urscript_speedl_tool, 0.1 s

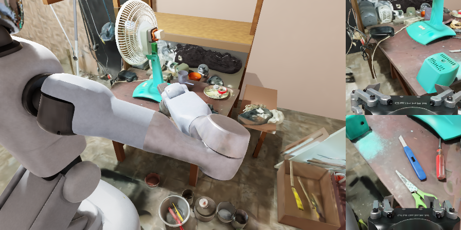R -74 690 764, -28 84 46, 87 3 49, 60. L -550 629 898, 57 58 58, 70 2 -71, 103. Camera 766, 0 65 76, 100 0 0

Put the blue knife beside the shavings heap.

speedl(in_tool([0.081, 0.028, 0.087, 0.24, -0.24, -0.36]), a=5) # right
rq_move(131) # right
speedl(in_tool([0.000, 0.000, 0.000, 0.00, 0.00, 0.00]), a=5) # left
rq_move(0) # left
